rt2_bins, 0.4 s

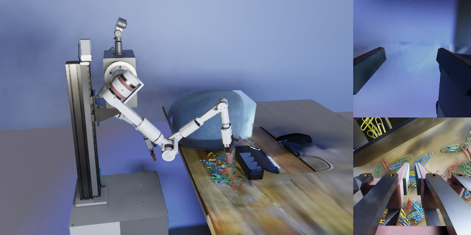R 596 -395 37, 16 -8 -98, -50 -87 -1, 10. L 284 432 -336, 30 0 -95, 1 -100 0, 78. Base. Camera 29 -1959 873, 17 92 -34, 98 -18 0

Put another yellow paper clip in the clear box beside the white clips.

0 128 128 128 128 128 128 255 128 128 128 128 128 128 0 128 128 128
